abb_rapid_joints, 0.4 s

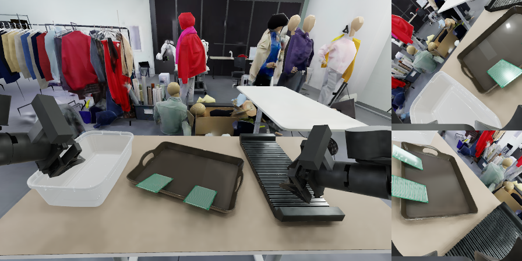R joints 25 69 41 2 -9 -35, 338 -246 155, 74 51 -44, 67 -58 45, 55. L joints -15 67 50 -6 11 45, 370 308 209, 82 -40 -40, -57 -57 -59, 54. Camera -16 17 477, 89 -4 -46, -3 -100 3
T_ROB_R: MoveAbsJ [25.0,69.0,40.8,1.9,-8.6,-34.6], vmax, fine, tool0;
T_ROB_R: g_MoveTo 54.8;
T_ROB_L: MoveAbsJ [-14.6,67.0,49.5,-6.4,10.5,44.6], vmax, fine, tool0;
T_ROB_L: g_MoveTo 53.7;

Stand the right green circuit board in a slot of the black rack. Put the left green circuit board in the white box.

T_ROB_R: MoveAbsJ [35.3,84.5,34.2,30.0,-13.3,-57.6], vmax, fine, tool0;
T_ROB_R: g_MoveTo 50.6;
T_ROB_L: MoveAbsJ [-20.2,74.9,41.3,16.5,17.4,72.6], vmax, fine, tool0;
T_ROB_L: g_MoveTo 49.9;
